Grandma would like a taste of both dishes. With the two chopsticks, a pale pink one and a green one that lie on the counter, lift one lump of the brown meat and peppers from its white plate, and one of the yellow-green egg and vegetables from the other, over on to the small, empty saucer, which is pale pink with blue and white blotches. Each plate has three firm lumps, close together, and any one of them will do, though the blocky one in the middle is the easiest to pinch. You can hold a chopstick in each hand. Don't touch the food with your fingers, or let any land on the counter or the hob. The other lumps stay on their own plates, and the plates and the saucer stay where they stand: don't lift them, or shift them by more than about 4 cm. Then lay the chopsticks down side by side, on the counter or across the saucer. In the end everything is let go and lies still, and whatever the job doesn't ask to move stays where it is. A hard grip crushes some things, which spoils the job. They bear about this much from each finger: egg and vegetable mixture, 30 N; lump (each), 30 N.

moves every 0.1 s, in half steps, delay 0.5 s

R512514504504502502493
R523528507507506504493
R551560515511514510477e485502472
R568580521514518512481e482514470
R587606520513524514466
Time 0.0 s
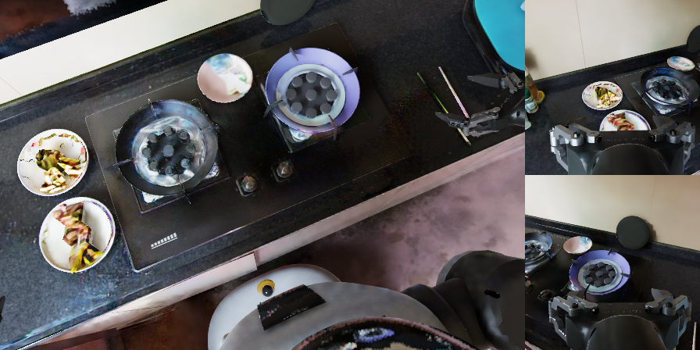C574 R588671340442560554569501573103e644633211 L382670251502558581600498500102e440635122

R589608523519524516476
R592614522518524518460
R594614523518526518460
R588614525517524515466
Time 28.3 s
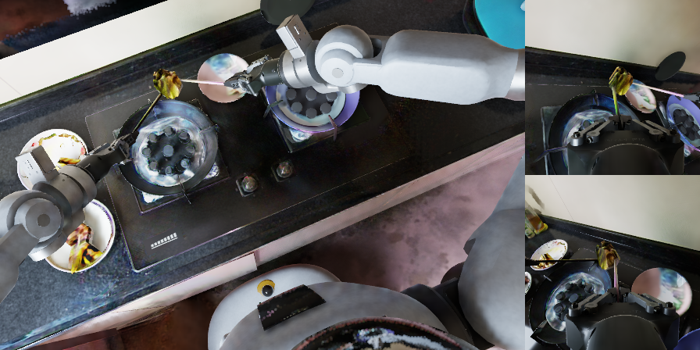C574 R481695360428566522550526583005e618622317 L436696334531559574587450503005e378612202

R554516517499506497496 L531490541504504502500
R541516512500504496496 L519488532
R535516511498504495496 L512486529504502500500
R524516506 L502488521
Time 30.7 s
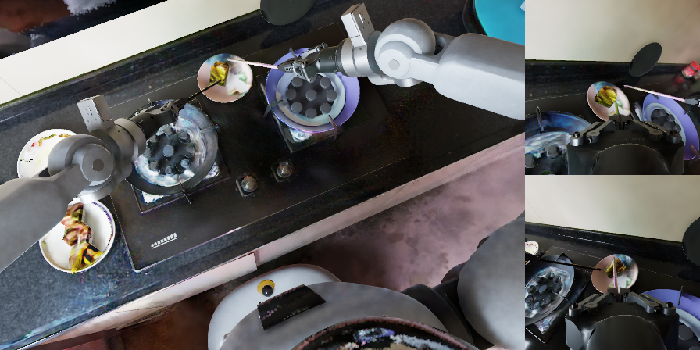C574 R508696370432567530559526576005e634621303 L459695352540559570587451492004e382610231

R499496529498486495496 L579514487515492528500
R498496544497480492496 L578534484511496522500
R498498553497474489496 L557556484507496513500
R500496565497472487496 L522562493504496506500e531510554
R499498567496472487496e422464564 L511554497e525502540
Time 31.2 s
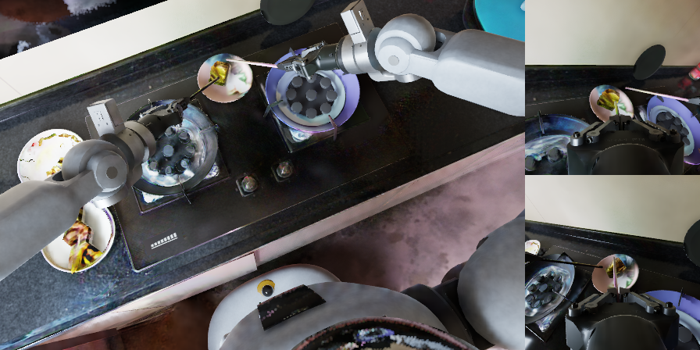C574 R507696372431568526556526579005e631621305 L461697353529558576592461495004e384611236

R499498567495474488496e413460564 L495538502498502504500
R503498564497474487496 L499528502497502501500
R506498559498478490496 L501518498491502500500
R501498550498482490496 L502510496484504501500e511468513
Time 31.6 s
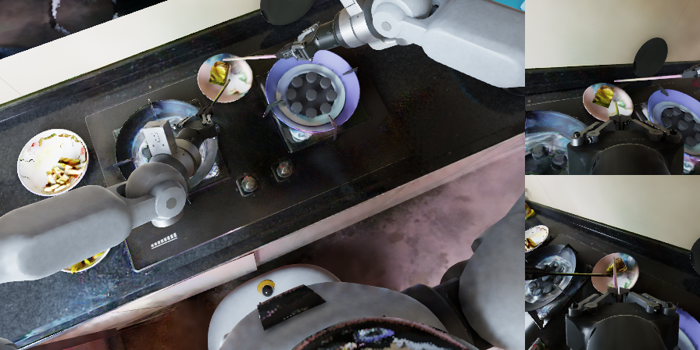C574 R507696378432572514544525586005e624619312 L473704351520556581596471496004e390614247

R502500539497488492496 L502500501484506501500e511458513
R500500531498490495496 L501498503486506502500
R503502524500492496496e452486516 L500504500486504502500
R503504520500494496496e458486512 L500502500488504501500
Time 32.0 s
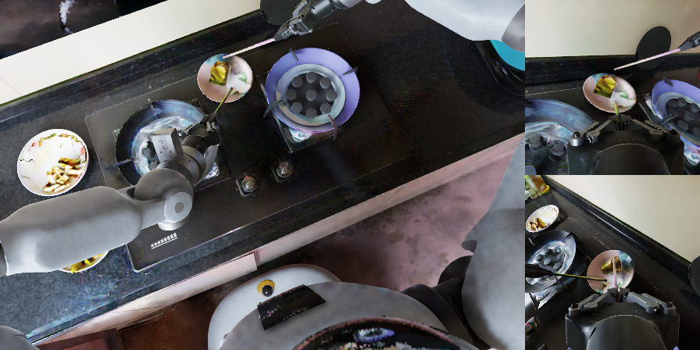C574 R506695389436577497526526593005e608614323 L473711350520558579596472496004e392614252

R503500511
R502498505
hold
hold
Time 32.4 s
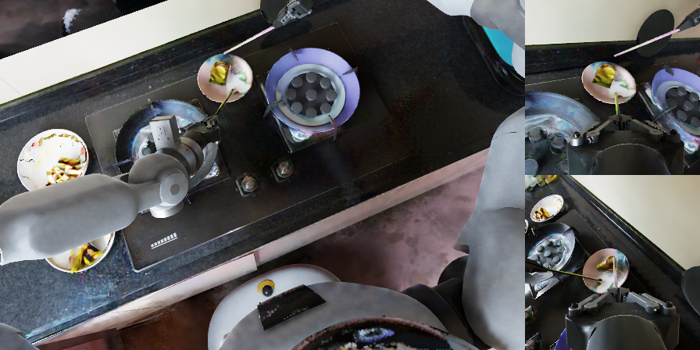C574 R505695396440580489517526595005e595612329 L473713349523568570596472495004e394608253

hold
L505486498500492496490
L507474495497484492514
L515460488496476487496
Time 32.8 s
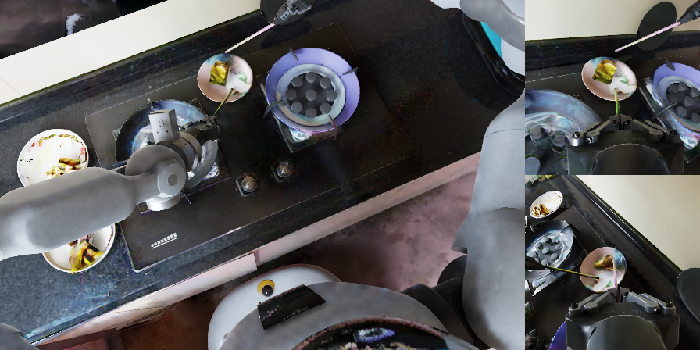C574 R506695397442580488517526595005e591611331 L473713349524569568596472495004e394607253

L516450486495470484495
L520448483496470482495
L519448485496470482500
L500500500500500500500
L500500500500500500500
L487504495496490498500
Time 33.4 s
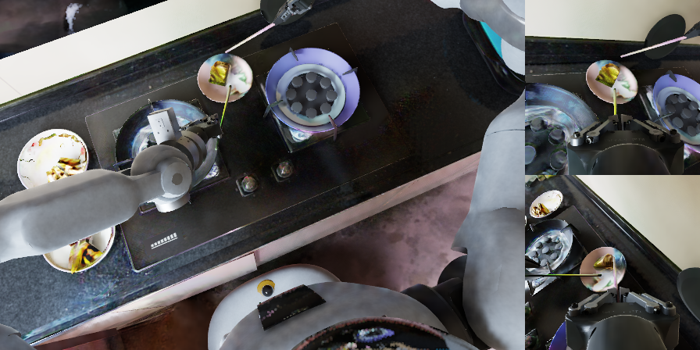C574 R506695397442581488517526595005e591611331 L474707348518570569593466510003e394607253

L508488497
hold
hold
hold
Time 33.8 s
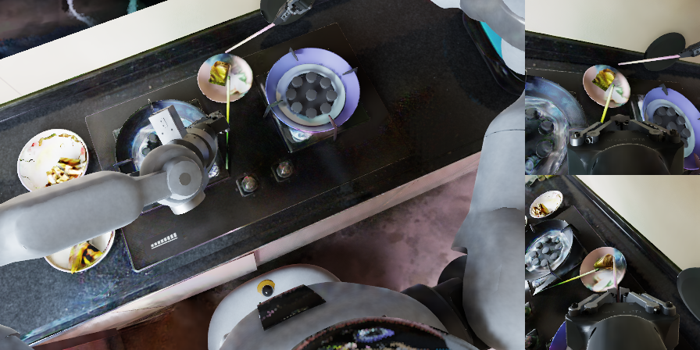C574 R506695397442581488517526595005e591611331 L474703347513570570589460523000e393607253

hold
L502512505497504505518
L502524510495508511518
L504542522492516520515
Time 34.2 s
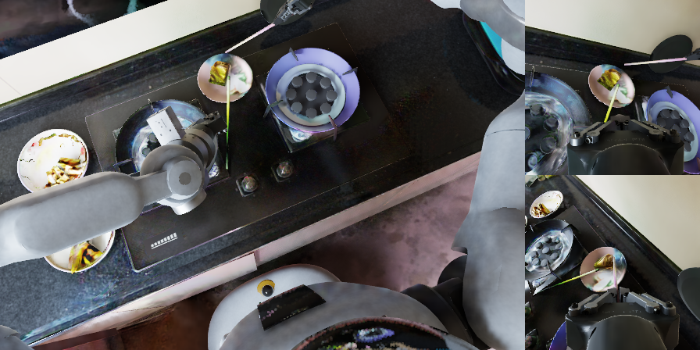C574 R506695397442581488517526595005e592611331 L475701346513570570588459524000e394607254

L503556529488520528500
L502562535488522532500
L500562538488522532500
L500558536489520530500
L499554533490518529500
L499540524492512520500
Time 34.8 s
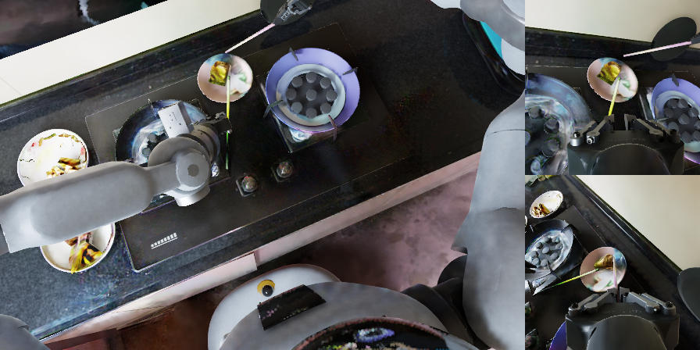C574 R506695397442581488517526595005e592611331 L477708348512575565593469518017e398606259

L498526517495508513500
L495514509499504506500
L498506504
L500502500
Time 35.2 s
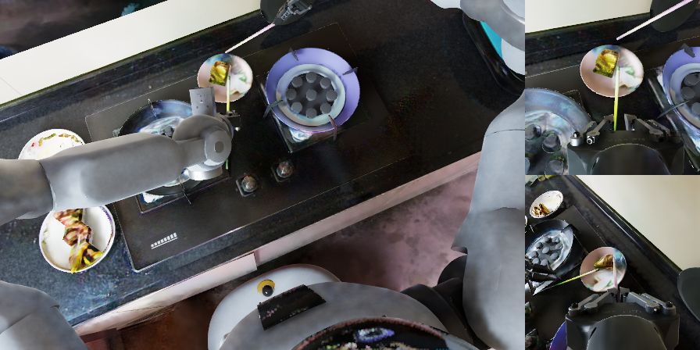C574 R506695397442581488517526595005e592611331 L479721355504583556600494502017e411606271

hold
hold
L502510505
L501520512
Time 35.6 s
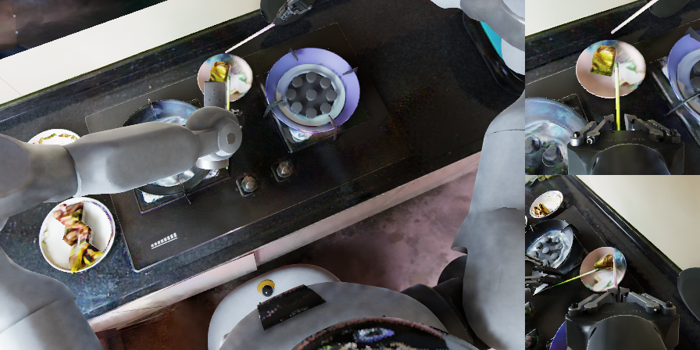C574 R506695397442581488517526595005e592611331 L478724357501584555600500498017e416607275

L500528518
L499532520
L497528519
L496524516
L497512510500498500495
L499506502500498500495
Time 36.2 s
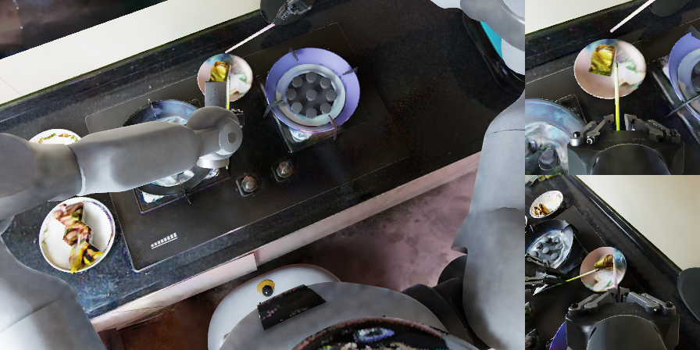C574 R506695397442581488517526595005e592611331 L479727358501584555600500498017e417608276

L500502500500500500491
L500500500500500500493
L500500500500500500494
L500500500500500500495
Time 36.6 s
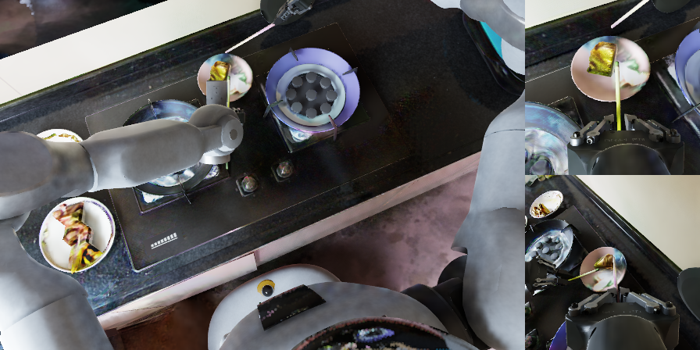C574 R506695397442581488517526595005e592611331 L479732362501584554600500498016e419612278

L500500500500500500495
hold
hold
L500500500500500500505
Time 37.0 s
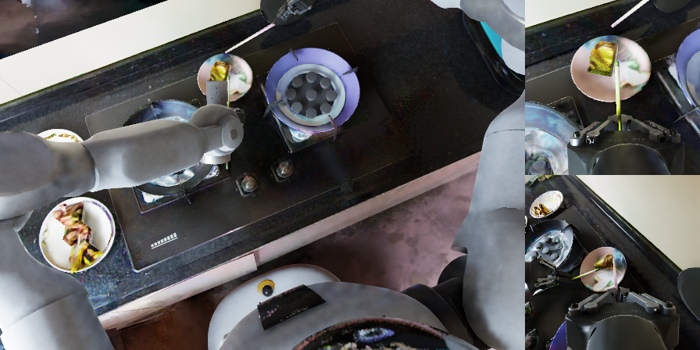C574 R506695397442581488517526595005e592611331 L479732362501584555600500499005e419612278

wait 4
L503482499496500500500
L504464500491500500500
L511428505488500501500
L511408505484500501500
L507400495484504501500e482462482
L497406480484508501500e471470474
L477444434489516499500
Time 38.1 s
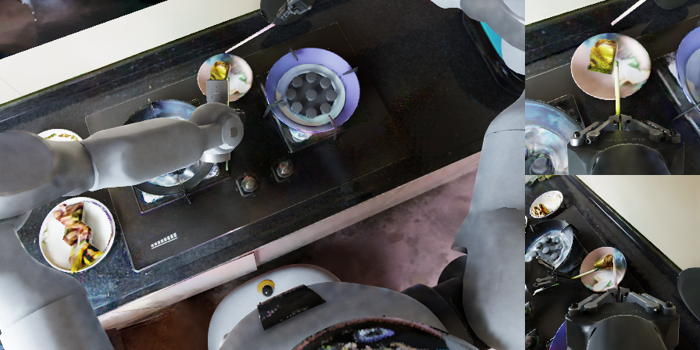C574 R506695397442581488517526595005e592611331 L479730361501586551600500499004e419610278

L461472406498524499500
L449502375498528499500
L456504372498530499500
L457502373498530499500e435464408
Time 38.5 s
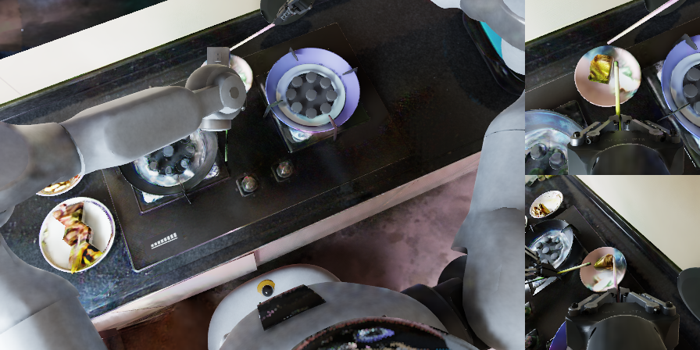C574 R506695397442581488517526595005e592611331 L480713358501592539600501496004e415602273

L457502373498530499500e444458404
L454502375497530501500
L452504374497530501500
L456502376498528499500
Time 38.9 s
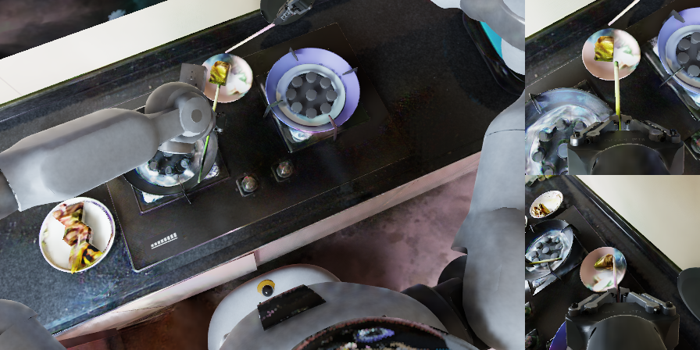C574 R506695397442581488517526595005e592611331 L469709338508592538598500478004e401596259

L456502376498528499500e466478373
L456500376499528497500e477478365
L452500379498526499500
L454520384496524498500
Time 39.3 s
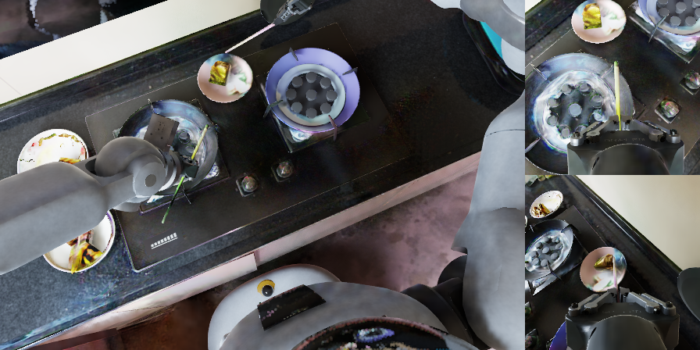C574 R506695397442581488517526595005e592611331 L460709317515592536592501460004e390592240

L457534395499522497500
L465562428499512497500e501512445
L479580458499506497500e502486523
L472588479
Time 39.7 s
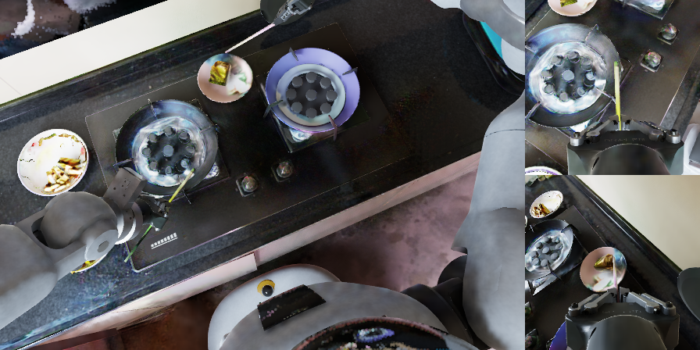C574 R506695397442581488517526595005e592611331 L448710290522592531580501440004e383591210

L480592483
L485572494
L488552496
L493532501
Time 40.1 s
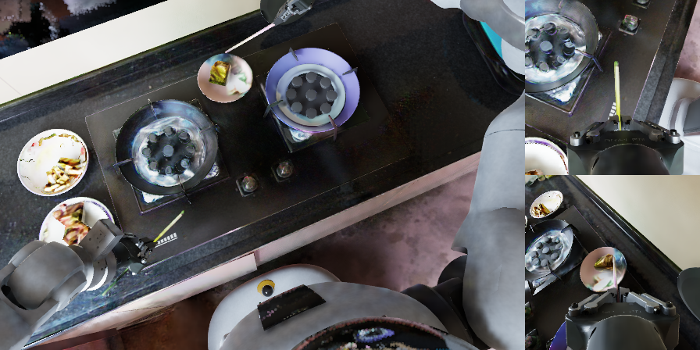C574 R506695397442581488517526595005e592611331 L442719276527592529573500431004e381597193

L496526500
L499512502e501500521
L500500500
L500500500
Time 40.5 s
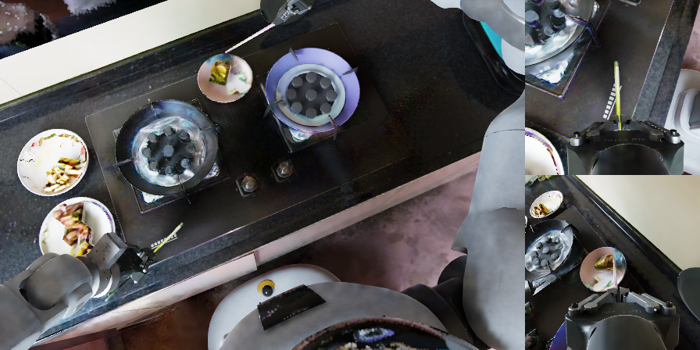C574 R506695397442581488517526595005e592611331 L438736273527592528572500431004e380598203

L500498500
L500494500
L501494503
hold
